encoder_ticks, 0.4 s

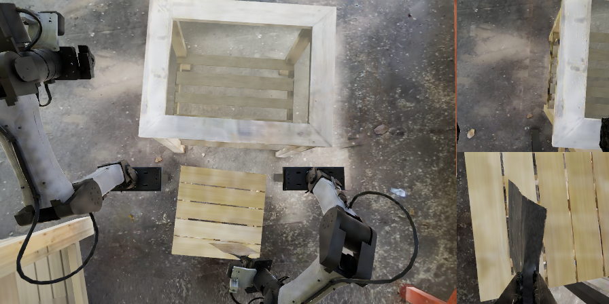R joints 151 112 75 -54 31 71, -254 -67 44, 29 43 -85, 95 -23 21, 8. L joints 12 77 99 -84 6 10, 276 352 315, 48 1 -88, 1 -100 0, 94. Camera 6 9 941, 9 -3 -100, 0 -100 3
3763,3326,2896,1429,2404,2857,8,2187,2919,3180,1092,2115,2157,94

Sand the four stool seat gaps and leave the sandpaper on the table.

3765,3328,2894,1429,2403,2859,0,2187,2919,3180,1092,2115,2157,94
